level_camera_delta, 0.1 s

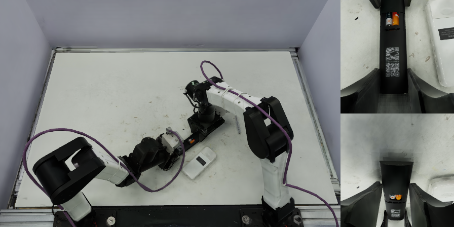R 107 924 464, 9 100 -3, 61 -8 -79, 38. L 11 928 388, 70 46 54, 61 0 -79, 40. Camera 947, 0 86 51, 100 0 0

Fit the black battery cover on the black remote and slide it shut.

R498492501503501501490 L484523489493499509480
